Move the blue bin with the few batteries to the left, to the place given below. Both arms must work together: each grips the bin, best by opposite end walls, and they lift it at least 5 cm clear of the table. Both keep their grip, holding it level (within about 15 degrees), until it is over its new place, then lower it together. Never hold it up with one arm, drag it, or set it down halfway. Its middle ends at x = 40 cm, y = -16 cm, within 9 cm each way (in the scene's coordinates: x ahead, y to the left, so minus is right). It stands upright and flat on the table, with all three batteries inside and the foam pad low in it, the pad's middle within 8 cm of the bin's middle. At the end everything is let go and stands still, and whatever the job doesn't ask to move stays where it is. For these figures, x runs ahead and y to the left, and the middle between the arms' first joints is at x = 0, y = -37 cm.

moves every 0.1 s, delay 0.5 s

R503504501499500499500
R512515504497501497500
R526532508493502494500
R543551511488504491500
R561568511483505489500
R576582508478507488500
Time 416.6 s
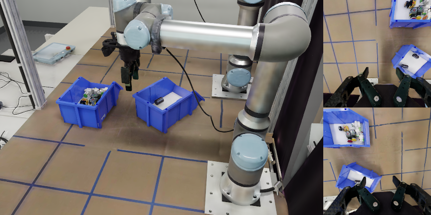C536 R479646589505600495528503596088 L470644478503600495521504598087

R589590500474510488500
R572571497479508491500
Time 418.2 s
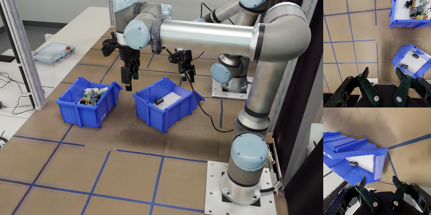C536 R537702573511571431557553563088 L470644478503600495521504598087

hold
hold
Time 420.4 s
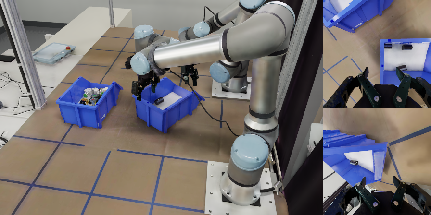C536 R539703571509569429557555561088 L481682514500600500569500573087

hold
R499505498 L501505499
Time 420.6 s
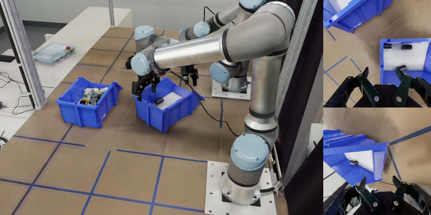C536 R539703571509569429557555561088 L481682514500600500569500572087

R497509496 L501510498
R496513494 L502515498
R496514493 L502516498
R496514493 L501516498
R495514493 L501516498
R495513493 L500515499
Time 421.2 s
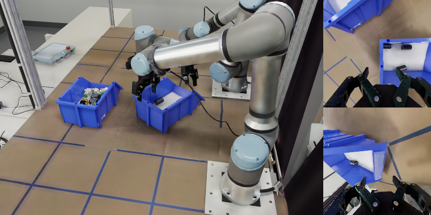C536 R539704571509570429557555561088 L481683514500600500569500572087

R495512494 L500514499
R496511494 L499513499
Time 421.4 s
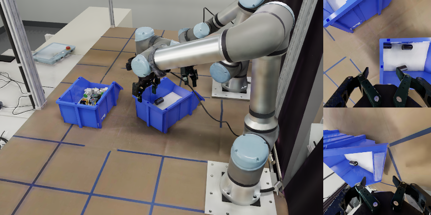C536 R538706570509570429557555561088 L482685514500600500569500572087

R497510495 L499511499
R497509496 L499510499500500500483
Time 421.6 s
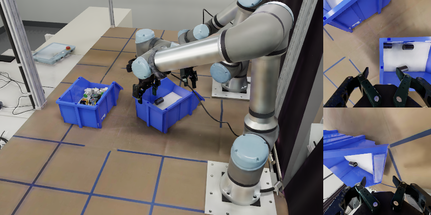C536 R537707570509570429557555561088 L482687514500600500569500572087

R497508496 L499509499500500500483
R497507496 L500509499500500500483
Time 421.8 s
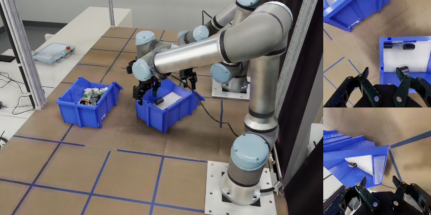C536 R537709569509570429557555561088 L482688514500600500569500572087

R497507496 L500508499
R498506497 L500508500
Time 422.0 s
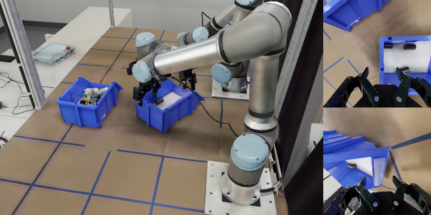C536 R536710568509570429557555561088 L482690514500600500569500572087

R498506497 L500507500
R498505497 L499506500
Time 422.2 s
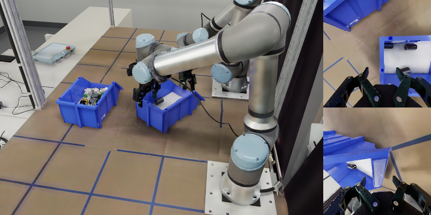C536 R536711568509570429557555561088 L482691514500600500569500572087

R499504498 L499504500
R499504498500501500486 L499504500500500500481
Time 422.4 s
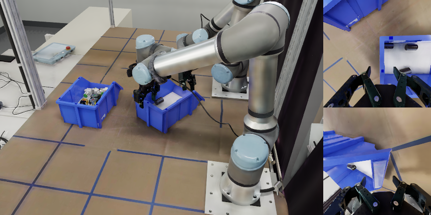C536 R535712567509570429557555561088 L482692513500600500569500572070

R499504498500501500486 L500504499500500500481
R499504498500501500486 L500504499500500500481
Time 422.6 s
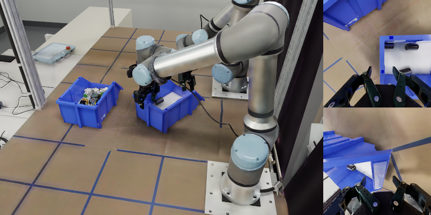C536 R535712567509570429557555561088 L482693513500600500569500572070

R499504498 L500504499
R499504498500500499491 L500504499500500500493
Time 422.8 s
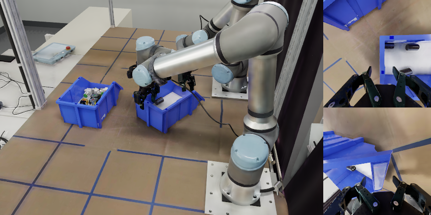C536 R535713567509570429557555561088 L482694514500600500569500572070

R499504497 L499504500
R499503498 L499504500
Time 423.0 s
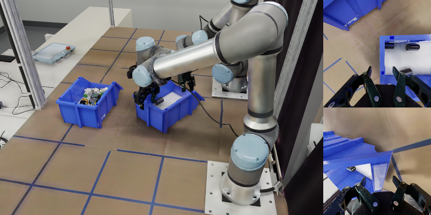C536 R535713567509570429558555561088 L482694514500600500569500572070

R499503498500500500490 L499504500500500500488
R499502499500500500490 L499504499500500500488
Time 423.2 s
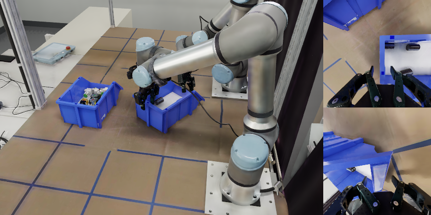C536 R534714567509570429558555561073 L482694514500600500569500572051

R499502499500500500484 L500503499500500500480
R499501499500500500484 L500502499500500500480
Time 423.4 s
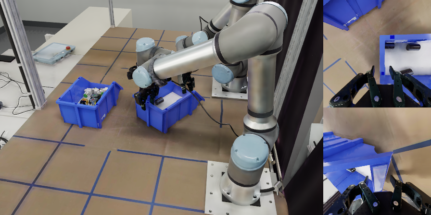C536 R534714566509570429558554561074 L482695513500600500569500572051

R500500500500500500460 L500500499500500500460
R500499500500500500460 L500499499500500500460
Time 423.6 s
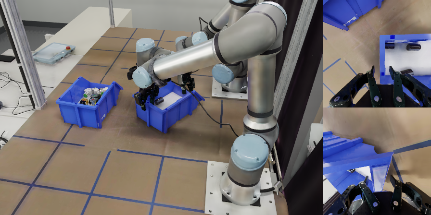C536 R534715566510569429558554561073 L482695514500600500569500572050

R500499501500500500460 L499498500500500500468
R500499500500500500460 L499498500500500500469
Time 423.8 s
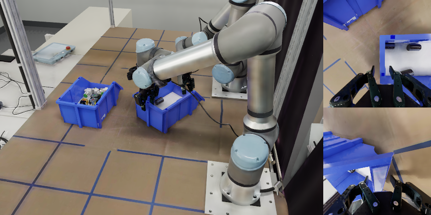C536 R534715566509569429558554561069 L482696514500600500569500572041

R500499501500500501460 L500498500499500500483
R500499501500500501460 L500499500499500500483
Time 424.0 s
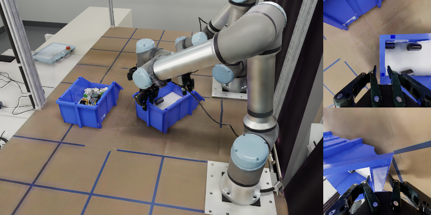C536 R534715566510569429558554561061 L482696513500600500569500572032

R499499501500500501460 L499499500500500500483
R500500500500500500460
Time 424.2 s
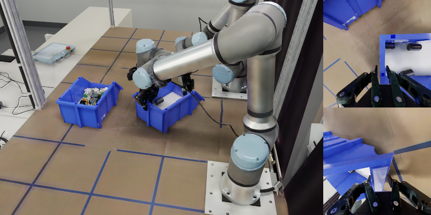C536 R534715566510569429558554561050 L482696513500600500569500572017

hold
hold
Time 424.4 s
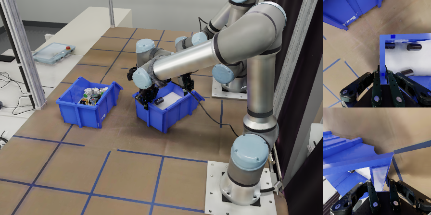C536 R534715566510569429558554561042 L482696513500600500569500572017

R500497500 L499497500
R500494500 L500494500
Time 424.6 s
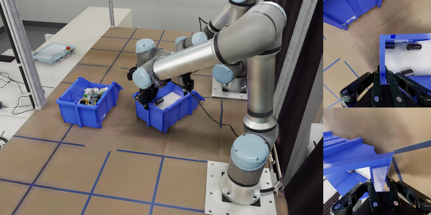C536 R534715566509569429558554561042 L482696514500600500569500572017

R500488500 L500488500
R499483500 L500482500
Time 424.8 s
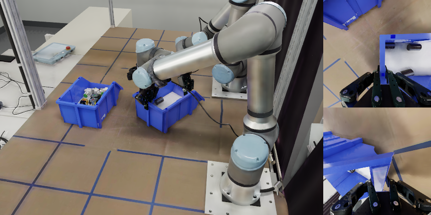C536 R534715566509569429558554561042 L482696513500600500570500572017

R499479500 L500478500
R499478500 L500477500
R500477500 L500475500
R500476500 L500475500
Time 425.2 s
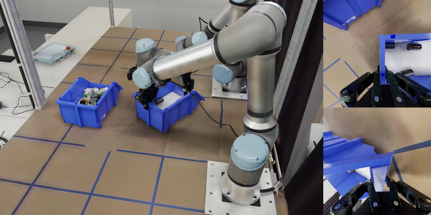C536 R534714566510569429558554561042 L482695513501600500570499572017

R500475500 L500474500
R500476500 L499475500
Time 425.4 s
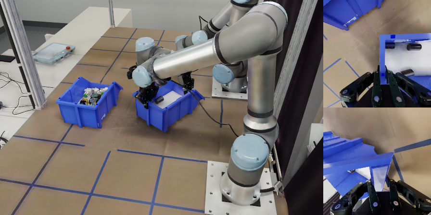C536 R534712566510569429558554561042 L482693513501600500570499572017

R499476501 L499474501
R499476501 L499474501
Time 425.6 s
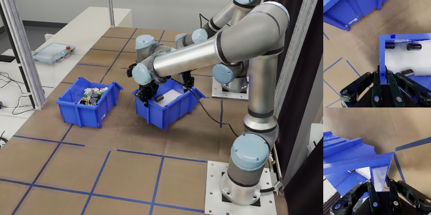C536 R534709566510569429558554561042 L482690513501600500569499572017

R499475501 L500474501
R500476501 L500475500
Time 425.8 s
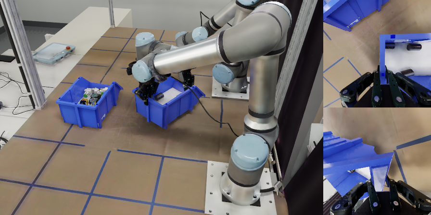C536 R534706566510569429558554561042 L482688513501600500569499572017

R500482500 L500480500
R500487500 L500486500
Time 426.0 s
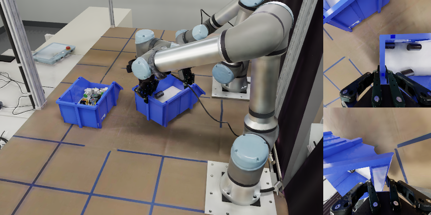C536 R534704566510569429558554561042 L482685513501600500569499572017

R500493500 L500492500
R500496501 L500495500
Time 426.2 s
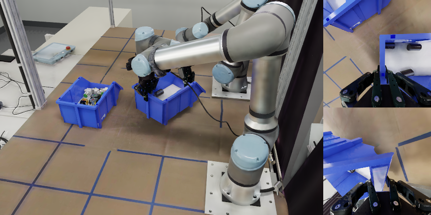C536 R534701566510569428558554560042 L482682513501600500569499572017

R500498501 L500497501
L500498501
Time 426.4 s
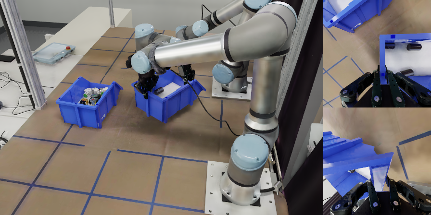C536 R534698566510569428558554560042 L482679513501600500569499572017

hold
hold
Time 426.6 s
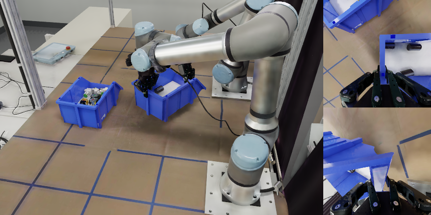C536 R534697566510569428558554560042 L482678513501600500569499572017

hold
hold
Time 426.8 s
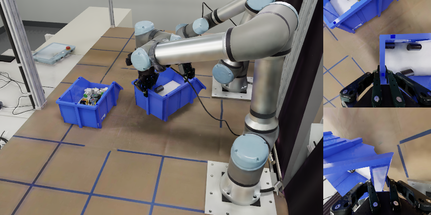C536 R534696566510569428558554560042 L482677513501600500569499572017

hold
R497500494 L497500494
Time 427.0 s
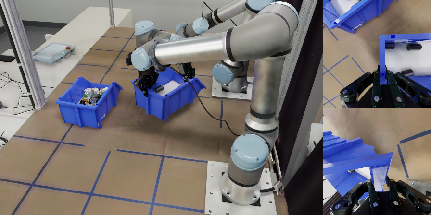C536 R534696566510569428558554560042 L482677513501600500569499572017

R495500489 L495500489
R493500483 L493500483
R491500480 L492501479
R493500483 L493501483
R493500483 L493501482
R493500482 L492501481
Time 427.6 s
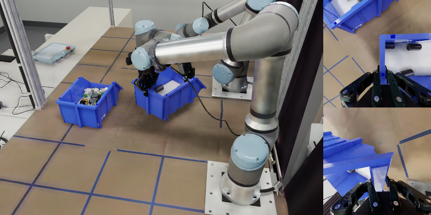C536 R534696565510569429558554561042 L482677513500600500570500572017

R492500480 L492501479
R491500478 L491501478
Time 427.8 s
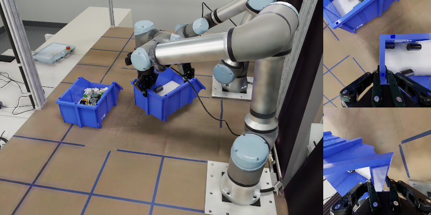C536 R533696563510569429558554561042 L481677511500600500570500572017

R490500477 L491501477
R490500477 L490501476
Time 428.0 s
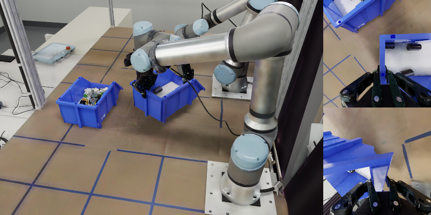C536 R532696561510569429558554561042 L480677509500600500570500572017

R490500476 L490501476
R491500477 L491501477
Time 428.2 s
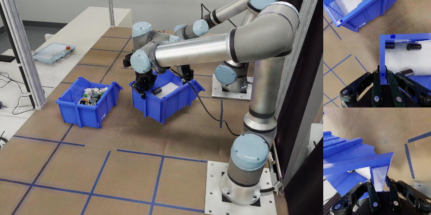C536 R531696559510569429558554561042 L479677507500600500570500572017

R491501477 L491501477
R491501477 L491501476
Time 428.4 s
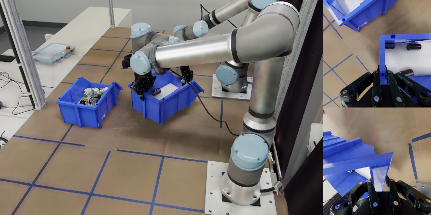C536 R530696557510569429558554561042 L478677504500600500570500572017

R491501476 L491501476
R491500476 L490501476
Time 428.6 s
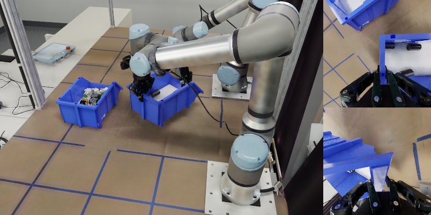C536 R529696554510570429558554561042 L477677502500600500570500572017

R491500476 L490501476
R491500476 L490501476
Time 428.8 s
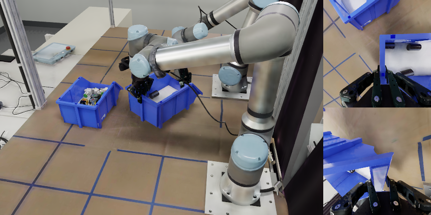C536 R528696551509570429558554561042 L476677499500600500570500572017

R491500476 L490502476
R491500477 L491502476
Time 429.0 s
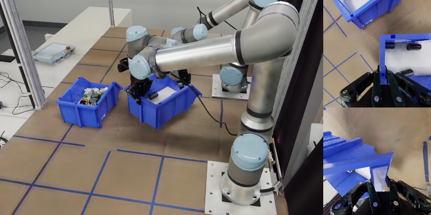C536 R527696549509570429558554561042 L475677496500600500570500572017

R491500477 L491502476
R491500477 L491501476
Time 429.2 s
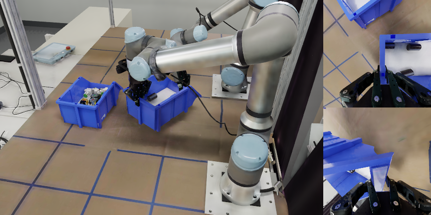C536 R525696546509570429558554561042 L473677493500600500570500572017

R491500476 L490501476
R491500476 L490501476
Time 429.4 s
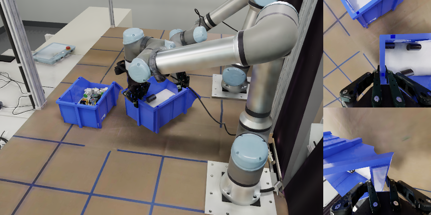C536 R524696543509570429558554561042 L472677491500600500570500572017

R491500476 L490501476
R491500476 L490501476
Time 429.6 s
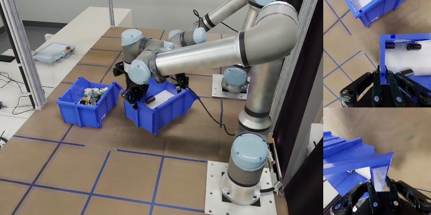C536 R523696540509570429558554561042 L471677488500600500570500572017

R491500476 L491501476
R492500476 L491501476
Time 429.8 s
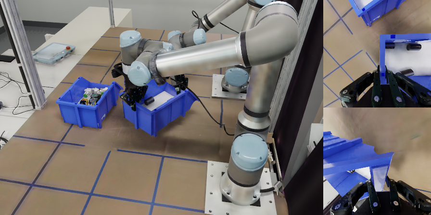C536 R522696538509570429558554561042 L470677485500600500570500572017

R492500476 L491501476
R492500476 L491502476
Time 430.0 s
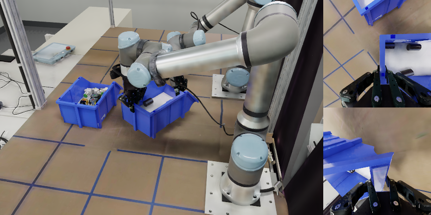C536 R521696535509570429558554561042 L469677483500600500570500572017

R491501476 L491502476
R491501476 L491502476
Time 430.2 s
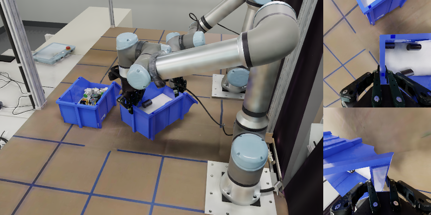C536 R520696532509570429558554561042 L467677480500600500570500572017

R491500476 L491501475
R491500476 L491501476
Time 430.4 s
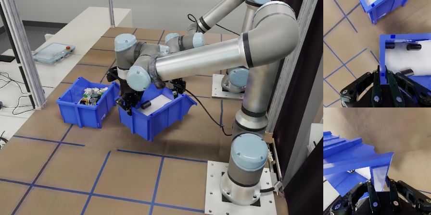C536 R518696530509570429558554561042 L466677477500600500570500572017

R491500476 L491501476
R492500477 L491501476
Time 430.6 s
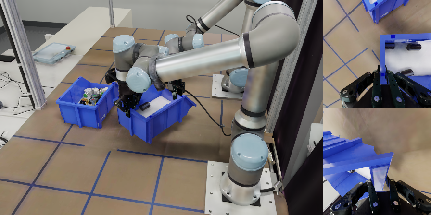C536 R517696527509570429558554561042 L465677475500600500570500572017

R492500476 L491501476
R492500476 L491501476
